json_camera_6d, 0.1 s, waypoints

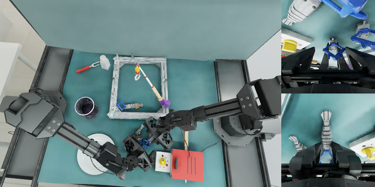R 54 220 756, -26 54 80, 63 72 -29, 19. L 26 240 716, 44 -3 90, -62 -73 28, 71. Camera 802, 1 -36 -93
{"right": {"position": [0.054, 0.220, 0.756], "rotation": [0.729, -0.430, 0.532, 0.633, 0.720, -0.285], "gripper": 0.019}, "left": {"position": [0.026, 0.240, 0.716], "rotation": [-0.647, 0.681, 0.343, -0.623, -0.731, 0.279], "gripper": 0.071}}

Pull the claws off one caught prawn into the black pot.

{"right": {"position": [0.051, 0.223, 0.756], "rotation": [0.723, -0.442, 0.531, 0.639, 0.719, -0.273], "gripper": 0.005}, "left": {"position": [0.028, 0.240, 0.726], "rotation": [-0.645, 0.684, 0.340, -0.632, -0.728, 0.266], "gripper": 0.071}}
